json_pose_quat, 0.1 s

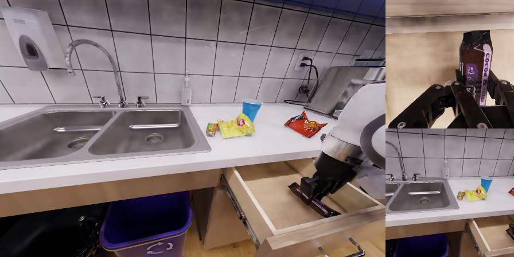R 389 -27 90, -2 2 -100, 6 100 1, 33. Camera 250 407 441, 86 -23 -46, -24 -97 5
{"arm": {"position": [0.389, -0.027, 0.090], "rotation": [0.013, -0.032, -0.999, -0.008], "gripper": 0.033}}

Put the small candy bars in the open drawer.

{"arm": {"position": [0.397, -0.031, 0.053], "rotation": [0.019, -0.020, -1.000, 0.001], "gripper": 0.022}}
